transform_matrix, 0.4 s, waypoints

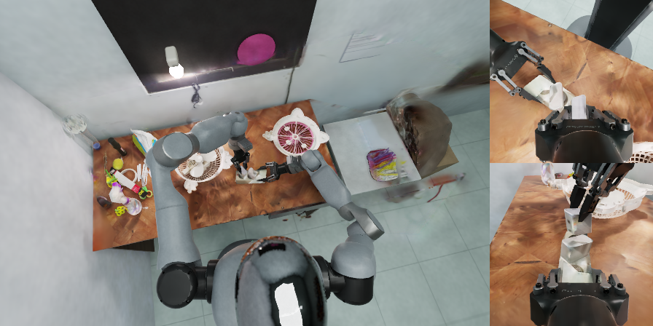R 450 -21 26, -1 82 -58, 100 1 0, 54. L 450 55 93, -37 -9 -92, -55 82 14, 24. Camera 48 44 1239, 36 0 -93, -4 -100 -2
right matrix: -0.004 1.000 -0.006 0.450 0.577 0.007 0.817 -0.021 0.817 0.000 -0.577 0.026; gripper: 0.054
left matrix: -0.746 -0.553 -0.370 0.450 -0.563 0.821 -0.092 0.055 0.355 0.140 -0.924 0.093; gripper: 0.024

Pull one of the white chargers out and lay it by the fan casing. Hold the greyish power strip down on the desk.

right matrix: -0.003 1.000 -0.005 0.450 0.579 0.006 0.815 -0.022 0.816 -0.001 -0.579 0.025; gripper: 0.013
left matrix: -0.751 -0.547 -0.371 0.448 -0.554 0.827 -0.097 0.053 0.360 0.132 -0.924 0.095; gripper: 0.000
